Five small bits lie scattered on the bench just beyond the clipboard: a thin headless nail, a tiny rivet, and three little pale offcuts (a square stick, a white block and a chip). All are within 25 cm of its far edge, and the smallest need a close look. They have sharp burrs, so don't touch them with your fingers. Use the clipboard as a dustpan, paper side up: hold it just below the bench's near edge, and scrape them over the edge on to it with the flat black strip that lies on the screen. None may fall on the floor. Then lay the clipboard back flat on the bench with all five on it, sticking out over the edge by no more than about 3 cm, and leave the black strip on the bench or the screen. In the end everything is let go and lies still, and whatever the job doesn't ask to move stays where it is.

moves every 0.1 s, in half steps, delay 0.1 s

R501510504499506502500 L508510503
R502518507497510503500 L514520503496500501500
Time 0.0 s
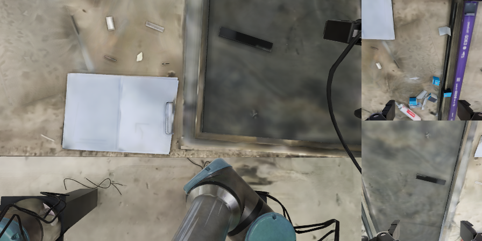C579 R584609308502586551400502502087 L410614307499587549400500498088

R504546518496526507500 L535548508492500499500
R506570527492540512500 L555574512487500500500
R509606543488562517500 L582610519481502500500
R509634554484578522500 L604638522475502500500
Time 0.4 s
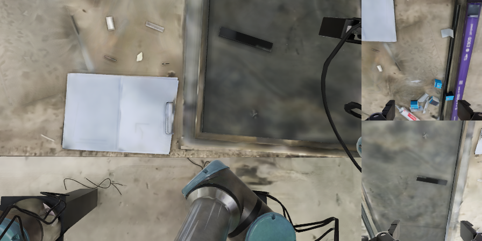C579 R584614310505587549401499511087 L414618308499589546400500498088

R512658565481594525500 L620660526472502501500
R512674571478602528500 L630674527468502500500
R511682573478608528500 L634682528468502500500
R511688575477610530500 L638686527468502500500
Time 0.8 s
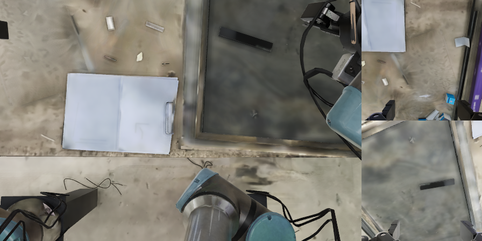C579 R586631318511592539412491546087 L427636311499593536400500499088

R511690575477612530500 L638686527468502500500
R511692575477612530500 L639688526466502499500
R511692575477612530500 L639688526466502499500
R509694575475612530500 L639688526466502499500
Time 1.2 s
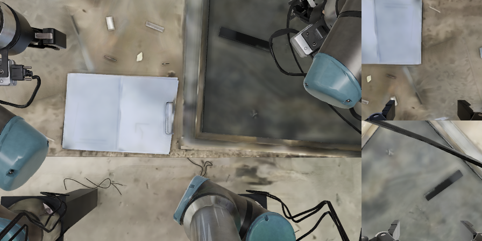C579 R587654327513596523444488582087 L444658315500597523400500500088

R511688575475612530500 L639688526466502499500
R511684575478610528500 L639686526468500502500
R510672571478600527500 L631676525470500501500
R507660566482590523500 L625662525475500500500
